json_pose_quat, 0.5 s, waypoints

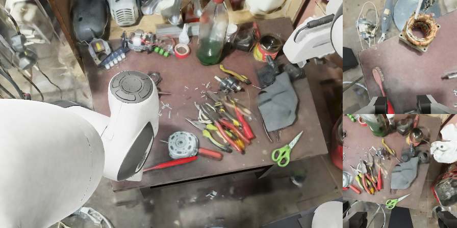R 329 -311 305, -1 -1 -100, 0 -100 1, 78. L 350 85 103, 1 4 -100, 90 -43 -1, 31. Camera 91 100 819, 39 -14 -91, -35 -94 0
{"right": {"position": [0.329, -0.311, 0.305], "rotation": [0.004, 1.000, -0.002, -0.004], "gripper": 0.078}, "left": {"position": [0.350, 0.085, 0.103], "rotation": [0.015, -0.844, -0.536, -0.018], "gripper": 0.031}}

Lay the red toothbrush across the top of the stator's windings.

{"left": {"position": [0.309, 0.047, 0.083], "rotation": [0.024, -0.767, -0.640, -0.029], "gripper": 0.033}}
